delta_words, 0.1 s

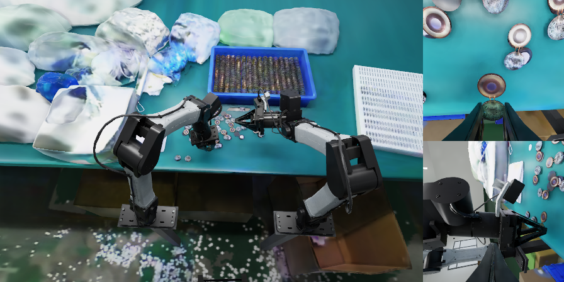R 90 726 483, -97 20 12, 20 98 -2, 0. L -18 849 440, 20 97 -10, 97 -18 14, 23. Camera 906, -1 88 48, 100 1 0

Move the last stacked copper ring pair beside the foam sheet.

R tipaway 0 L right 4 up 29 away 10 tipaway 7 cw 24 tipright 10 close 11
